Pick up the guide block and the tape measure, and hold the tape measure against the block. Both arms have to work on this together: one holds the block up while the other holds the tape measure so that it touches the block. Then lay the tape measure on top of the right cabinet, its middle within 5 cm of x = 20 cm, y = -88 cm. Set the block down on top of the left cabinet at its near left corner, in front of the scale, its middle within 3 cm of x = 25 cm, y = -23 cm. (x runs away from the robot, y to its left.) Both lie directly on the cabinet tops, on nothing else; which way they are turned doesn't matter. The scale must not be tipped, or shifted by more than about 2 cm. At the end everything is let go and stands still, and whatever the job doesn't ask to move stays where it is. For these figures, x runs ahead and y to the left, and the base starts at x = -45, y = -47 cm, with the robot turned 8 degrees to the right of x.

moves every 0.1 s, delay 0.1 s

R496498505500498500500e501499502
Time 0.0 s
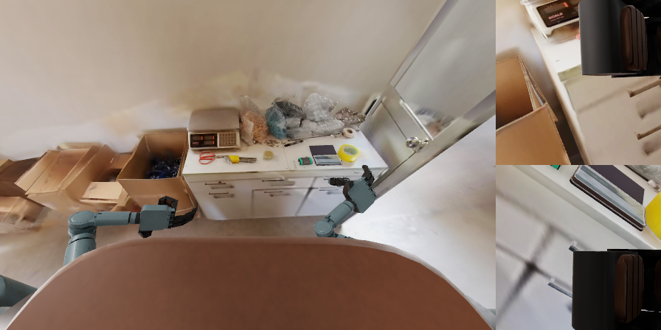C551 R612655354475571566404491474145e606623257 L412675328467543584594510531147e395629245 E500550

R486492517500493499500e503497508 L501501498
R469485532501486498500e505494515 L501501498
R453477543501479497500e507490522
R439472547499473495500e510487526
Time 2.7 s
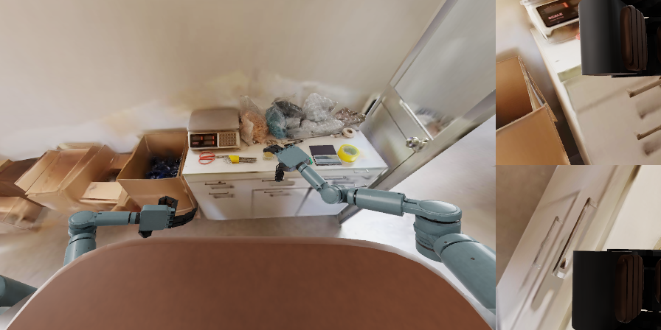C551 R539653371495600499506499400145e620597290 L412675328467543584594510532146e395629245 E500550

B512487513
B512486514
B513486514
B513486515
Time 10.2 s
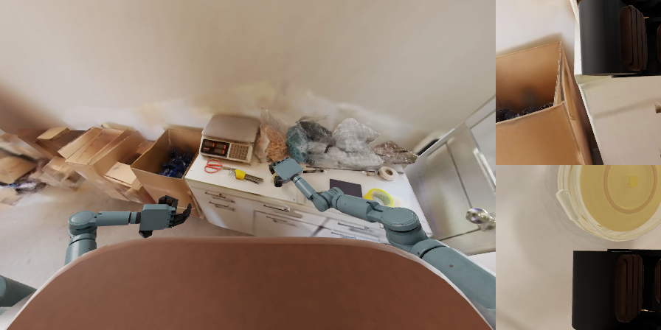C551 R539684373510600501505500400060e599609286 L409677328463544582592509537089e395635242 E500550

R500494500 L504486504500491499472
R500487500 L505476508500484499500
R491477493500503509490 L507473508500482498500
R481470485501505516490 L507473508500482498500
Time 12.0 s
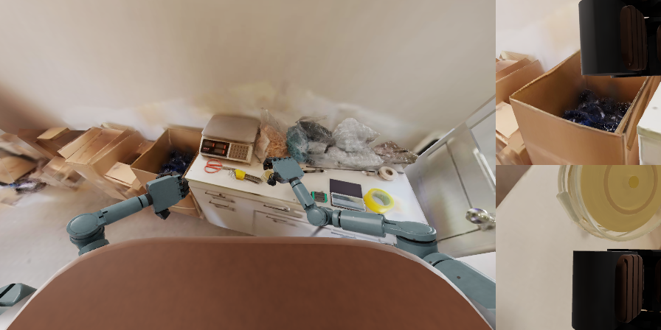C551 R524661361471596503492501400060e607615279 L416655336428553544555505583070e424632237 E500550

L512506512496493491500e502499503
L517508513496491489500e503498502
L521509514495490488500e504498502
L526510515494490487500e503498503
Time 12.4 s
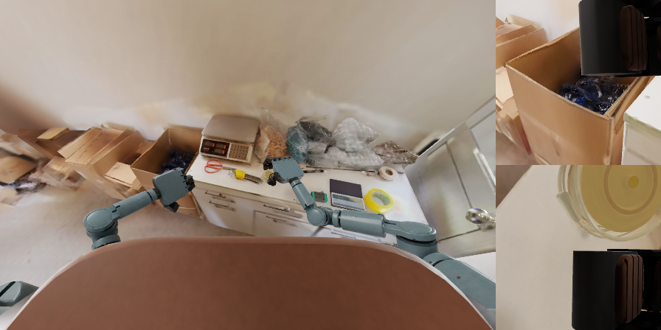C551 R524661361471596503492501400060e607615279 L422658341432566532545503589070e424631238 E500550

L530509515493489486500e502498503
L534509514493489486500e503498503
L538509513493489486500e503498503
L541508511494489485500e503498503
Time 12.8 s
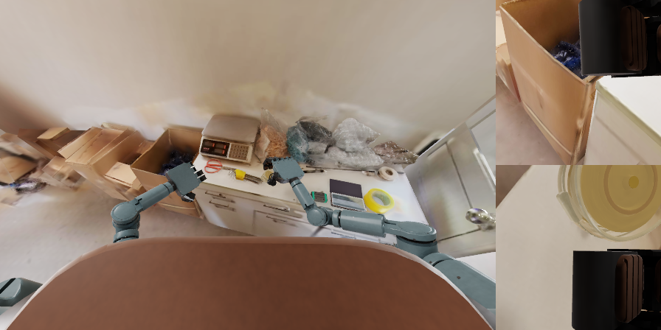C551 R524661361471596503492501400060e607615279 L436662347445582512528506596071e426630239 E500550

L542505510495489486500e502498502
L546504507495490486500e502498503
L546502505496491487500e502498503
L546500504497491487500e501498503
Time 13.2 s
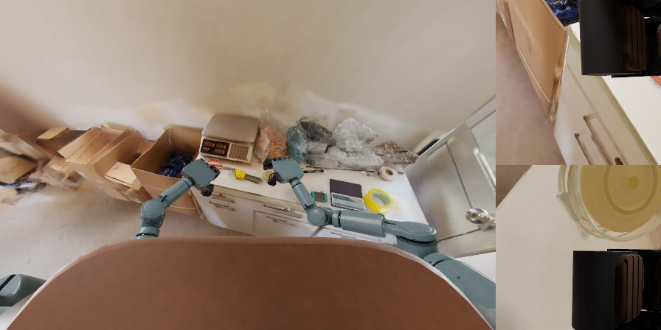C551 R524661361471596503492501400060e607615279 L457664351466594496512509599071e427629241 E500550

L545497502499492488500e500498503
L544496500500493488500e500498502
L542494498501494489500e500499502
L539492496502495489500e500499502
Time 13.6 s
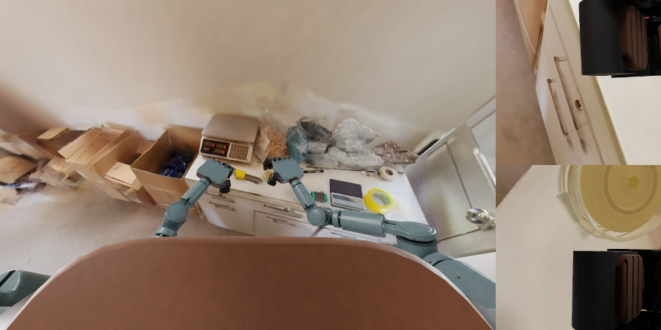C551 R524661361471596503492501400060e607615279 L476662351485599493502507600071e427629241 E500550

L535491495504496490500e499499501
L532491494503497491500e499499502
L528491494503498492500e501499502
L524491494503499492500e499500501
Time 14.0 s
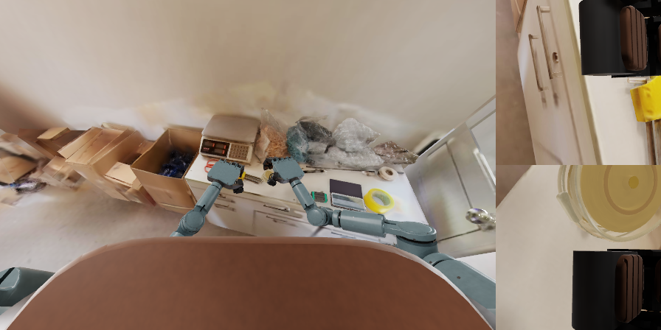C551 R524661361471596503492501400060e607615279 L489658348501600497498503600071e426628242 E500550

L518493495504499495500e499500501
L513495496503500497500e500500501
L508497497e500500501
L502498499e500500500
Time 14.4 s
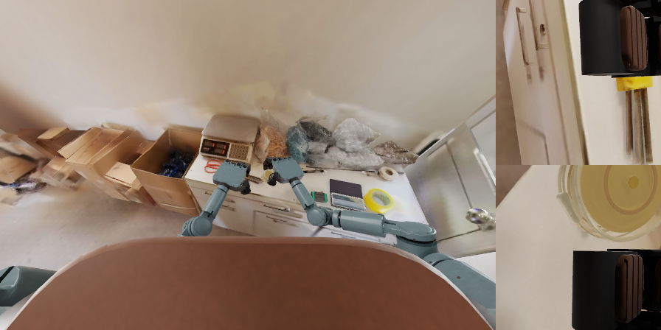C551 R524661361471596503492501400060e607615279 L493656347505600500498500600071e426628242 E500550

hold
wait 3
B501495495
B503491490
B504486486
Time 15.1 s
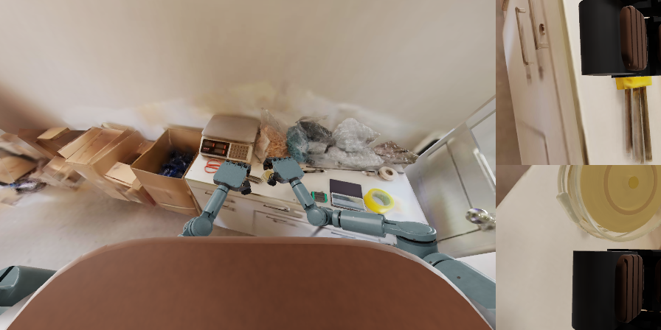C551 R525661361471596503492501400060e608615279 L494656347504600500498500600071e427628243 E500550

B505483484
B505482483
B505482482
B504482482
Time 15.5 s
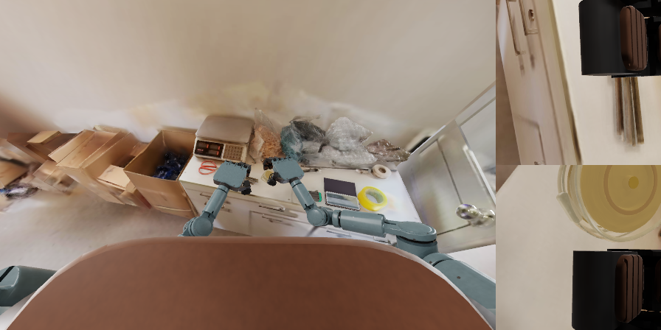C550 R528655362471596503491501400060e609608279 L496650348504600500499500600071e428622244 E500550

B504482482
B505482482
B505482482
B505482482
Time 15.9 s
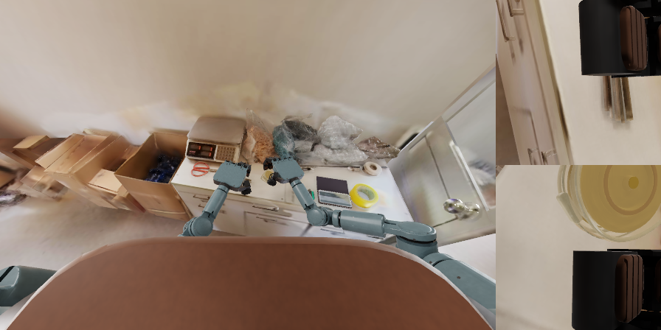C550 R530654363471596503491501400060e611607280 L499648349504600500499500600071e431621246 E500550

B505482482
B505482482
B505482482
B505481482
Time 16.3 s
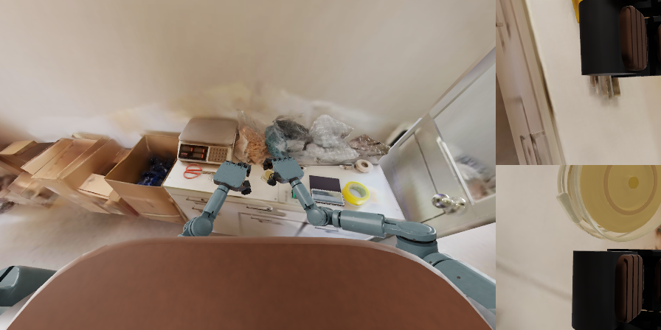C551 R528658363471596503491501400060e609612280 L497653350504600500499500600071e428625246 E500550

B505482482
B505482482
B505482482
B505482482
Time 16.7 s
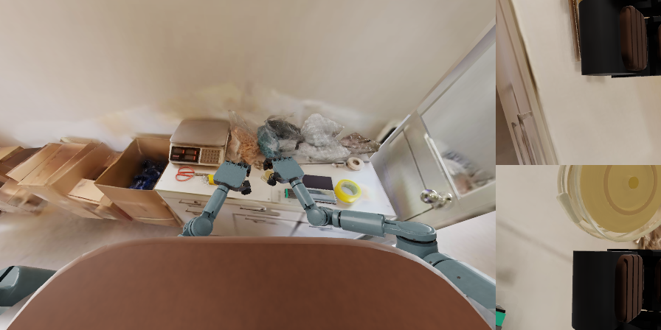C551 R527662359471596503491501400060e609615276 L496656345504600500499500600071e428629241 E500550

B505482482
B505482482
B505482482
B505482482
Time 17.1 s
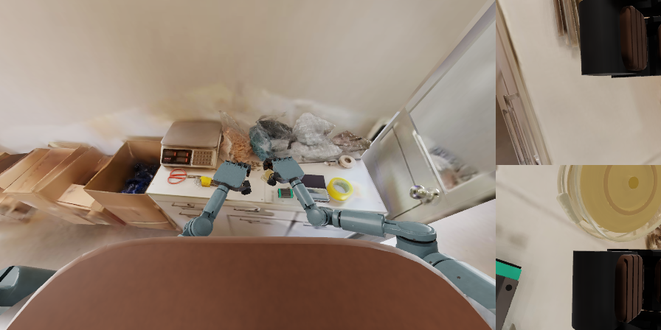C551 R530655363471596503491501400060e611609280 L499650349504600500498500600071e431622245 E500550

B505482482
B505482482
B505482482
B505482482
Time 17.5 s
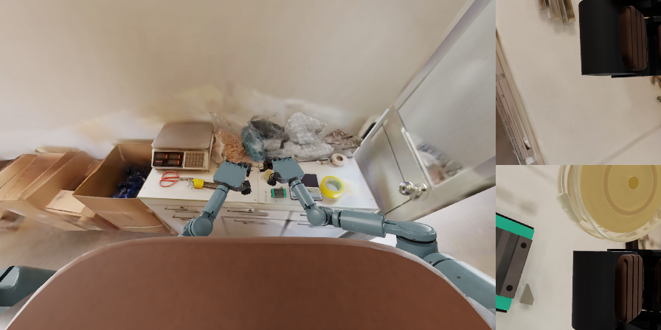C550 R526656364471596503492501400060e608610282 L495651350504600500498500600071e427623246 E500550

B505482482
B505482482
B505482482
B505482482
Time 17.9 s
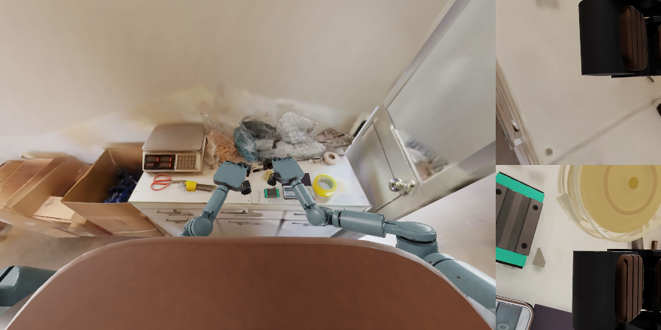C550 R528654361471596503491501400060e610608279 L497649347504600500499500600071e429621243 E500550

B505482482
B505482482
B505482482
B505482482
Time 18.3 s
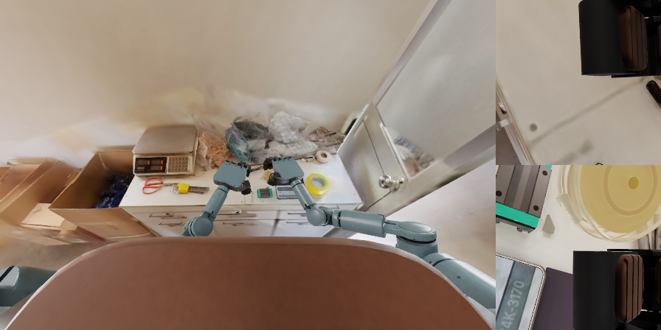C550 R533657365471596504490501401060e613610282 L501651352504600500500500600071e432624249 E500550

B505482482
B505482481
B505482482
B505482482
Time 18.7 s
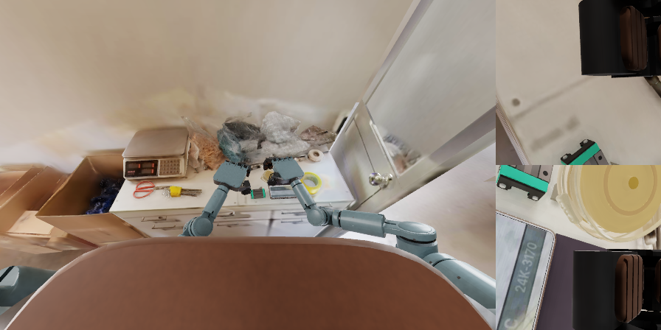C551 R531656359471596503493501400060e613610278 L500651345504600500497500600071e433623240 E500550

B505482482
B505482482
B505482482
B505482482
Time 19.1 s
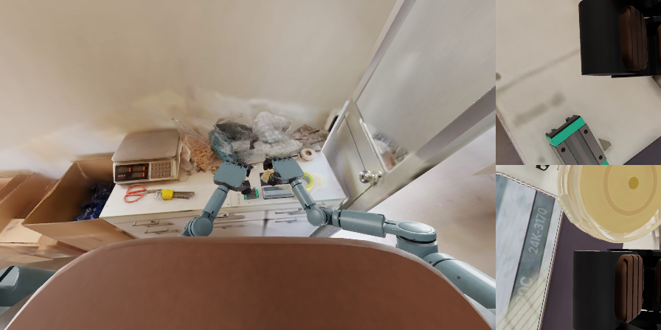C550 R533655363471596503491501400060e614609281 L502650349504600500499500600071e434622246 E500550

B505482482
B505482482
B505482482
B504487487
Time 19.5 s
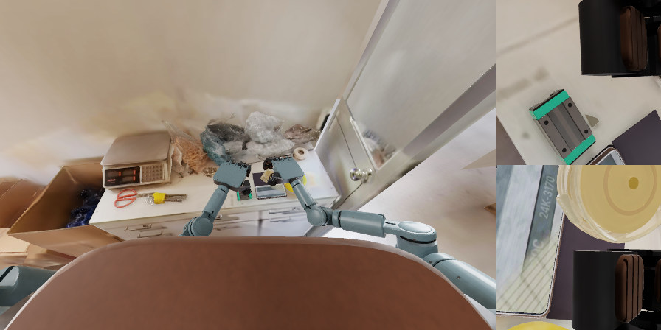C551 R529653361471596503490501400059e610606278 L498648347504600500499500600071e429620244 E500550

B503491491
hold
hold
hold
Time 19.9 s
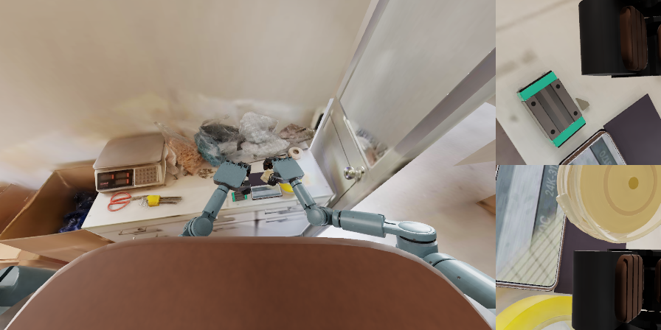C551 R529653365471596503492501400059e612607283 L498648351504600500497500600071e431620246 E500550

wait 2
L499506500
L497512500500499502500
L495514500500500504500
L497511501
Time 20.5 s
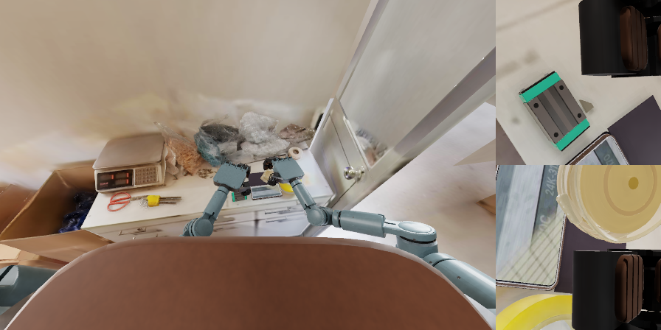C551 R529653365471596503492501400059e612607283 L497652351502600500497500600071e430621247 E500550

L496512501500500503500
L496513500500500504500
L496514500500500503500
L496512501500500503500
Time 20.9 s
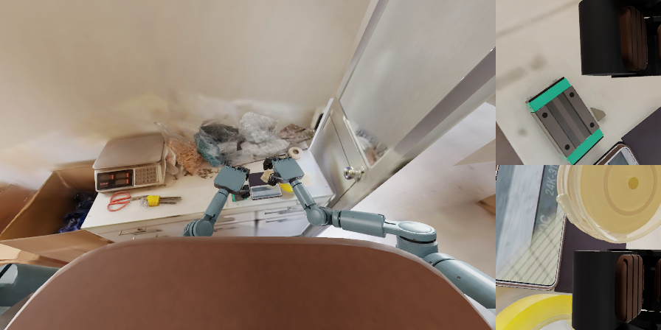C551 R529653365471596503492501400059e612607283 L496657351498600500497500600071e429621249 E500550

L497512500500500503506
L497512500500500503506
L497513500
L497511501500500502500
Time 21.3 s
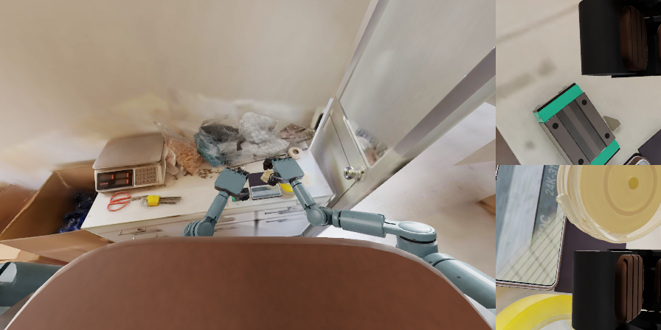C551 R529653365471596503492501400059e612607283 L494662351495600500497500600075e428621251 E500550

L497513501
L498513500500500502500
L497514500
L498512500
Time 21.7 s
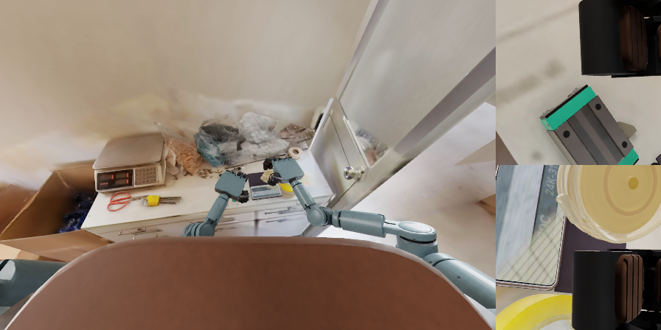C551 R529653365471596503492501400059e612607283 L493668351492600500497500600075e426621253 E500550

L499512501
L500513501
L500514500
L499512500
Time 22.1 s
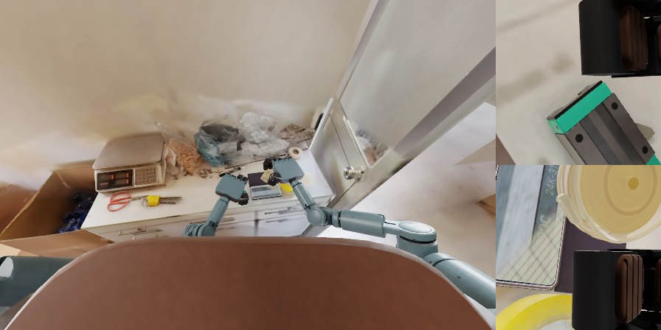C551 R529653365471596503492501400059e612607283 L493674351492600500497500600075e426620256 E500550

L499509501
L500508501
L500506500500500501460
L500503500500500501460
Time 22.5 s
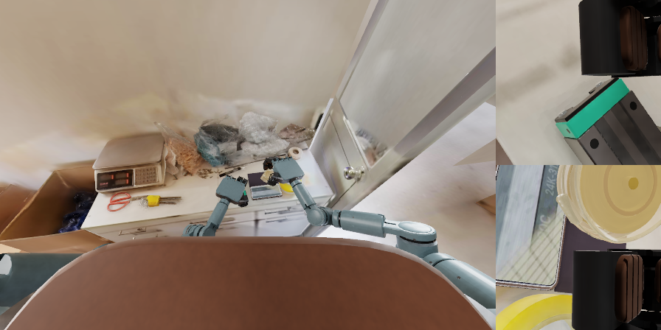C551 R529653365471596503492501400059e612607283 L493677351491600500497500600044e426619259 E500550

L500501500500500500478
L500501500500500500482
L500500500500500500484
L500500500500500500484
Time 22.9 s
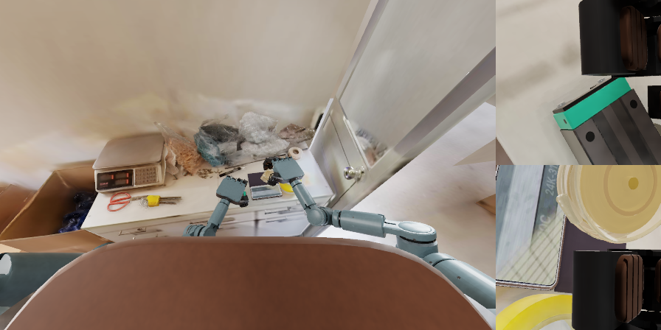C551 R529653365471596503492501400059e612607283 L493677351492600500497500600041e427619259 E500550

R499500497 L500494500500500500484
R497500494 L500488500
R496500493 L500487500
R497501494 L500487502500501499490
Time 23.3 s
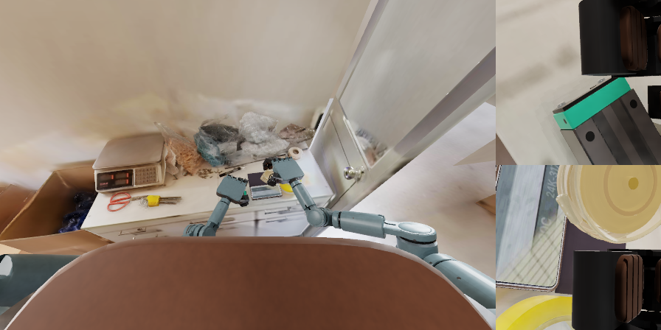C551 R528653364471596503492501400059e612607283 L493674351490600500498500600041e426620257 E500550

R497500496 L501486504
R498500497 L500486505500502498490
R498500496 L501487504500502498490
R498500496 L500487505500502499490
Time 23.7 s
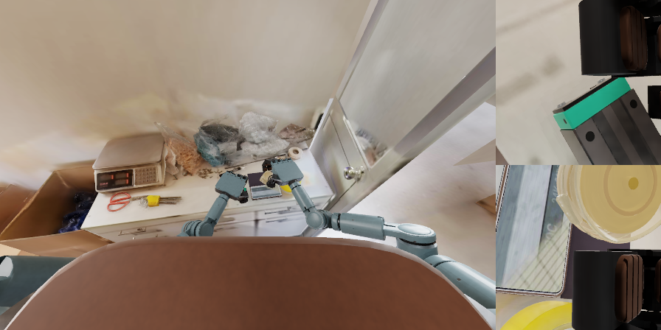C551 R528653362471596503492501400059e611608282 L493669352491600500500501600041e424620256 E500550

R498500497 L501486505500502498490
R499500498 L499491503
R498498498 L500491503500501499490
R497496498 L501488504500502498490
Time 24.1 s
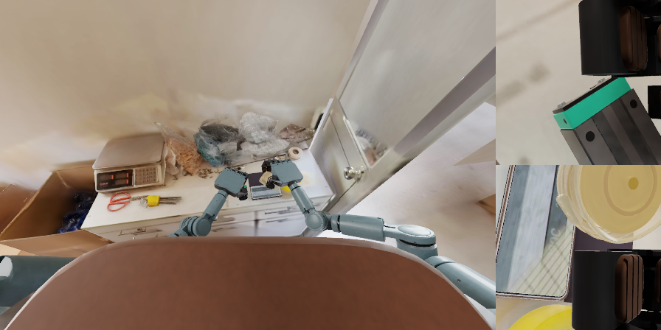C551 R527652361471596503492501400059e611608282 L494664354494600499503501600041e423621257 E500550

R496496498500500501490 L500486505
R496496498 L500486505500502499490
R496495498500500501490 L501486504500502498490
R496495498 L500486505501502498490
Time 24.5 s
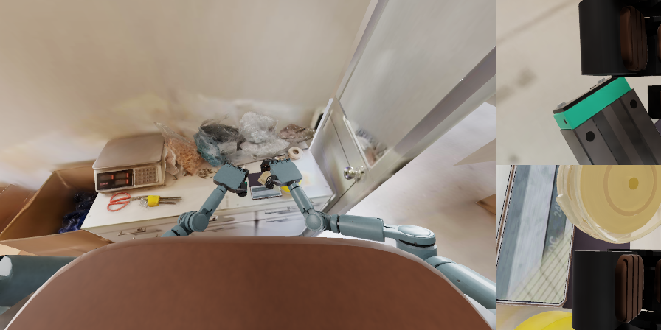C551 R525651360470595504492501400059e611608282 L494659355496600499506501600041e422621257 E500550

R498497499 L500492503
R498497499499501501490 L500492503500501499490
R497496499 L500488504499502498490
R496496498 L500486505
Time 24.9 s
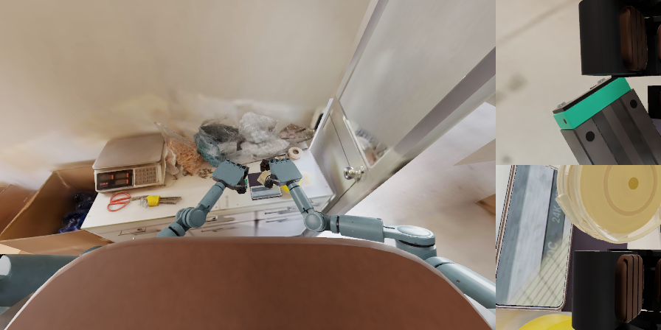C551 R524649360469595503491500400059e611608281 L494654357499600499509501600041e420621258 E500550

R496496498500500501490 L500486505501502499490
R496495498 L501487504500502498490
R497496498 L500488505500502498490
R498497499 L501491503
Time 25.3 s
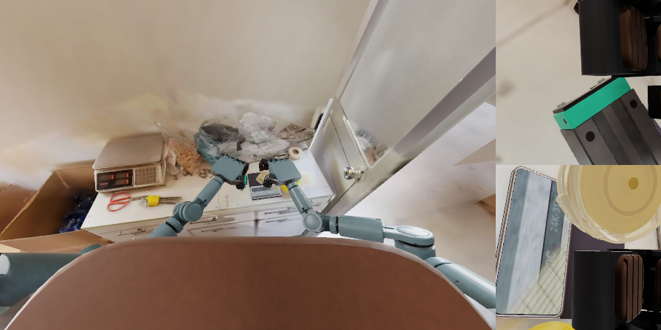C551 R523647359468595503491500400059e610609281 L494649359501600499511501599041e419620261 E500550

R487483493500500502490 L500478508501503498490
R476469487 L502464512500506496490
R482479491 L500475509500503497490
R494494497 L499493503
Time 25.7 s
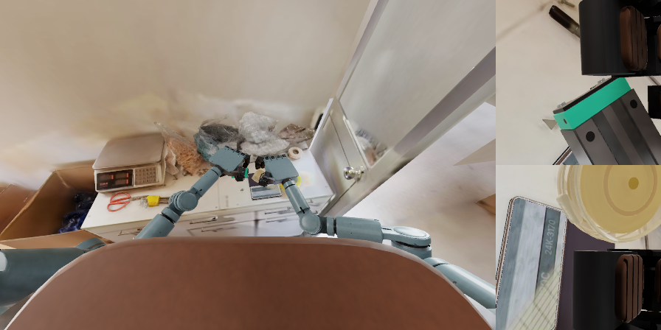C551 R516639355466594503492500400059e608609281 L494638363505600500516500599041e418619264 E500550

hold
hold
hold
hold
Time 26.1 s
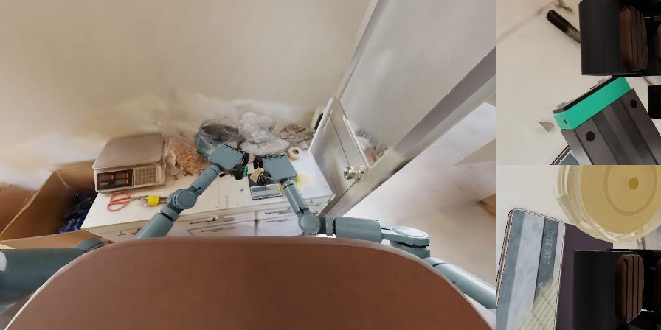C551 R516639355466594503492500400059e608609281 L494639362505600499516501599041e418619264 E500550

R499500501
R498500501
R498500500
R497500500
R497500501
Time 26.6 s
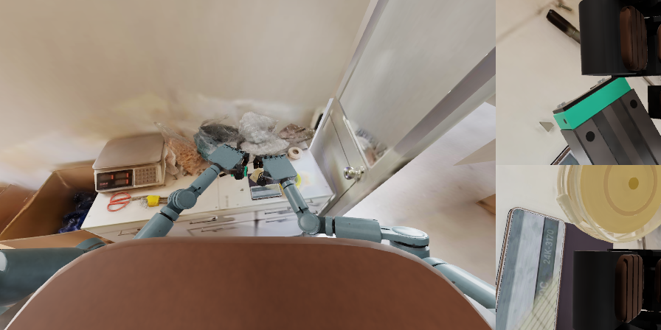C551 R516639356467594503491500400059e607609281 L494639362505600499516501599041e418619264 E500550

R498500501
R498500501
R497500501
R497500501
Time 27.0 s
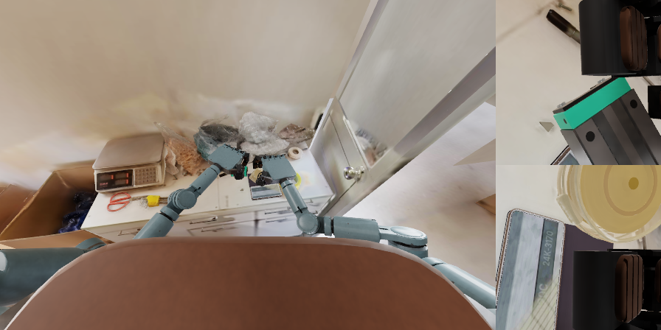C551 R515640356467594503491500400059e606609281 L494639362505600499516501599041e418619264 E500550

R497500500
R498500500
R498500501
R497500501
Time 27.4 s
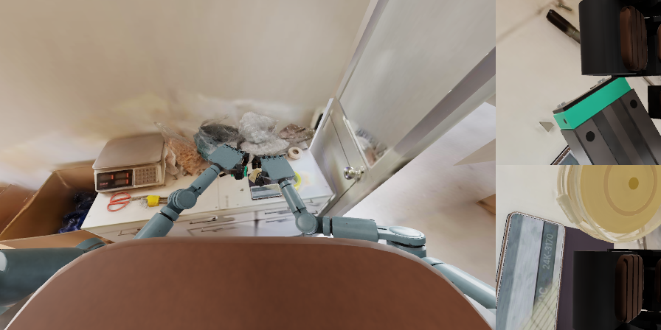C551 R514640356467594503491500400059e605609281 L494639362505600499516501599041e418619264 E500550

R497500501
R497500500
R497500501
R497499501
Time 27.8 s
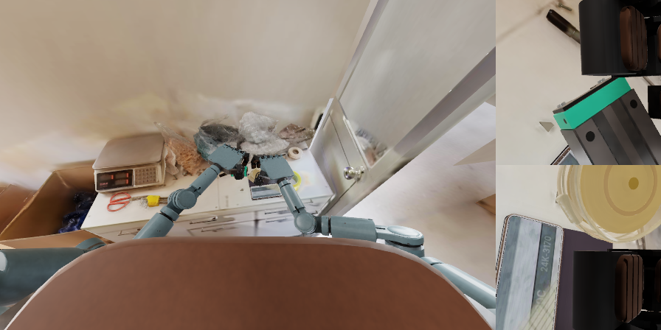C551 R513640356467594503491500400059e604609282 L494639362505600499516501599041e418619264 E500550

R498499500
R498500500
R497500501
R500500500
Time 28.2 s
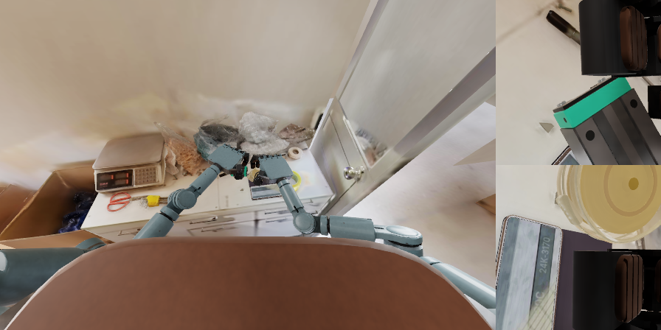C551 R512640356467594503491500400059e604609282 L494639362504600499516500599041e418619264 E500550

R500500500
hold
hold
R499500500
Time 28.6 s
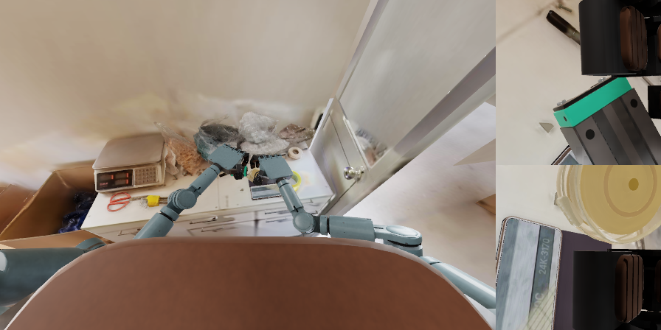C551 R512640356467594503491500400059e603609282 L494639362505600499516501599041e418619264 E500550

R498500501
R498500501
hold
hold
hold
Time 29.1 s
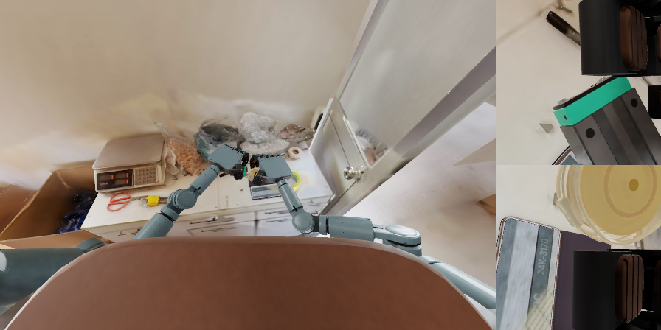C551 R512640357467594503491500400059e602609282 L494639362504600499516500599041e418619264 E500550

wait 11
B503504503
B506509506
B508513508
B509516509
B510516509
B510516510
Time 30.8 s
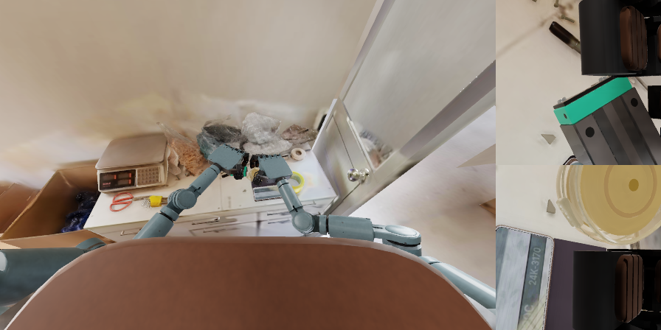C551 R508643354467594503490500401059e598612278 L490642360504600499516500599041e414622262 E500550

B510516510
B510516510
B510516509
B510516509
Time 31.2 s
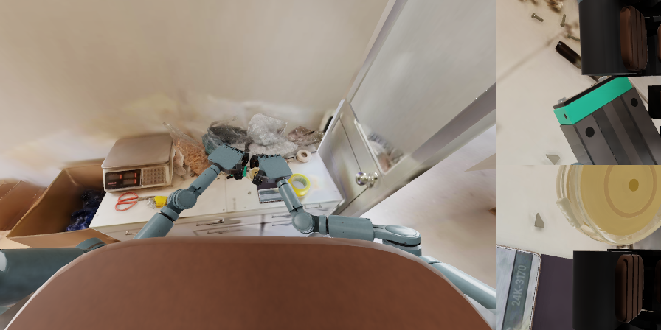C551 R507643353467594503489500401059e597612278 L489642359504600499517500599041e412622262 E500550

B509516510
B507512507
B504508504
hold
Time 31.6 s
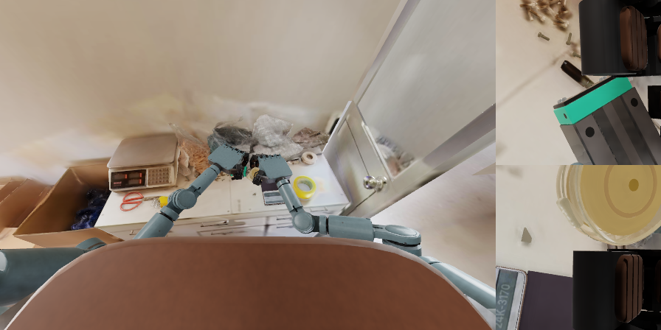C550 R507636353467594503490500400059e599605277 L489636359504600499516500599041e414616261 E500550

hold
hold
hold
L497501500e498501499
L487505501497497498490e498503494
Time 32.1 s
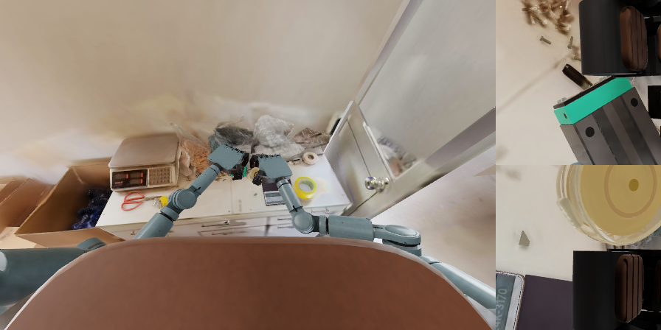C550 R508636352466594503490500400059e599605277 L490636358506600498516501599041e414617259 E500550

L472511501494494496490e498507485
L456516500493492496490e497509477
L445520496492490494490e496511471
L433523492493489495490e495511466
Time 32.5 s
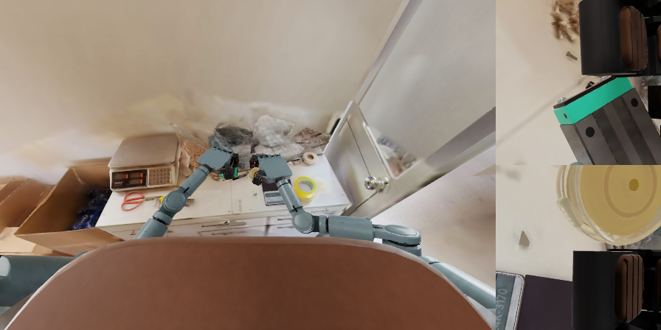C550 R508636352466594503490500400059e599605277 L474641358513599490506509599041e413619251 E500550

L423524486494488496490e494510462
L416522481496488499490e493508460
L410519474498488502490e492505458
L411513468501489504490e492503457
